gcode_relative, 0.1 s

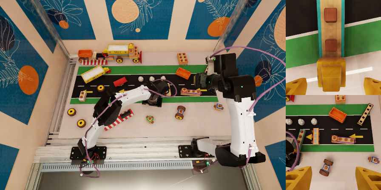R 247 -285 360, 65 0 -76, 0 -100 0, 51. L 296 -66 40, 25 -5 -97, -19 -98 1, 65. Camera -166 -1 943, 50 -1 -87, -1 -100 0

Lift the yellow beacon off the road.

T1 G91 G1 X0.0 Y0.0 Z0.0 A0.0 B0.0 C0.0 S49.8
T2 G91 G1 X-0.1 Y-0.4 Z0.6 A0.0 B0.0 C0.0 S65.0
